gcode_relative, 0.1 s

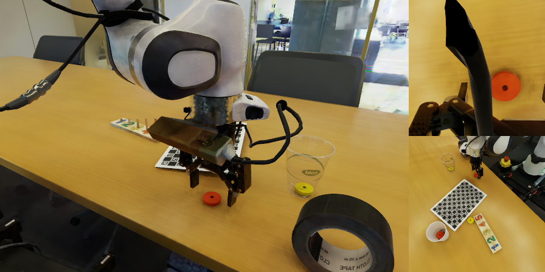R 390 -223 15, 0 0 -100, 25 97 0, 88. Camera -9 -370 352, 83 35 -43, 39 -92 1

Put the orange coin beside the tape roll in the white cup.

G91 G1 X0.0 Y0.0 Z-0.6 A0.0 B0.0 C0.0 S84.0
